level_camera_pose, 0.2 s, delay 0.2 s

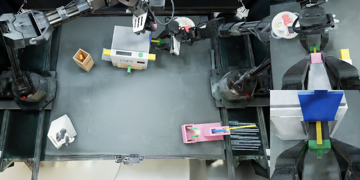R 106 827 446, -83 56 8, 9 0 100, 36. L 80 694 449, 64 76 -7, -11 0 -99, 18. Camera 906, 0 97 25, 100 0 0
R527707362417556508509500600036 L520673362564576493489500401018

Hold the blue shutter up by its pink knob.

R525707362417556508511501599000 L520673362564576493489500401000
